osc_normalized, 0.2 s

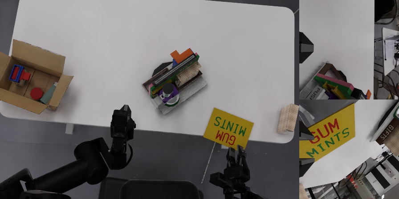R 294 -295 43, 95 3 -32, 27 -60 75, 32. L 376 139 128, 82 4 -57, 5 -100 0, 0. Camera 130 17 1420, 22 3 -97, 14 -99 0

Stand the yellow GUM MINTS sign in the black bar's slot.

[-0.055, -0.004, -0.047, -0.182, -0.077, 0.098, 0.43, 0.000, 0.000, 0.000, 0.000, 0.000, 0.000, 1.00]
